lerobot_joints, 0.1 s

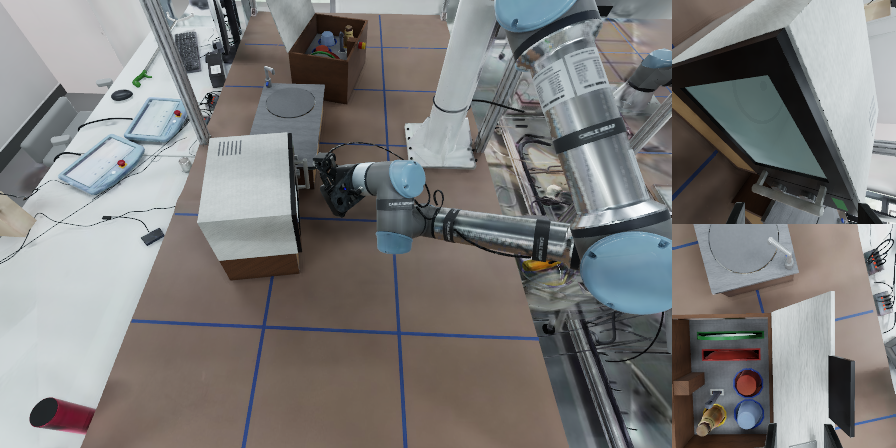R joints 87 -38 93 -143 132 -74, 660 -475 525, -2 -4 -100, 97 -24 -1, 41. L joints -55 -69 -113 -175 -103 237, 452 493 317, 66 -49 -57, 46 -34 82, 87. Camera 380 1125 1014, 2 -57 -82, -100 -4 0
{"right_j1.pos": 87.2, "right_j2.pos": -38.3, "right_j3.pos": 93.5, "right_j4.pos": -143.2, "right_j5.pos": 132.3, "right_j6.pos": -74.2, "right_grip.pos": 46, "left_j1.pos": -55.4, "left_j2.pos": -68.8, "left_j3.pos": -113.4, "left_j4.pos": -175.0, "left_j5.pos": -102.6, "left_j6.pos": 236.8, "left_grip.pos": 99}

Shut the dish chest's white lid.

{"right_j1.pos": 88.0, "right_j2.pos": -33.7, "right_j3.pos": 84.0, "right_j4.pos": -137.4, "right_j5.pos": 134.5, "right_j6.pos": -74.7, "right_grip.pos": 46, "left_j1.pos": -55.3, "left_j2.pos": -68.8, "left_j3.pos": -113.4, "left_j4.pos": -175.0, "left_j5.pos": -102.6, "left_j6.pos": 236.8, "left_grip.pos": 100}
